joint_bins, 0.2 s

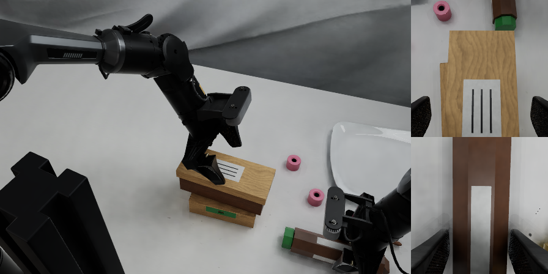R joints 4 102 -41 25 36 -106, 252 -222 27, 0 25 -97, 100 0 0, 51. L joints -22 108 -75 -35 53 83, 302 12 136, -2 -51 -86, -100 5 -1, 86. Camera -100 -86 616, 66 23 -72, 32 -95 0

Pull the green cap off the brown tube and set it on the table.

128 128 128 128 128 128 79 128 128 128 128 128 128 222
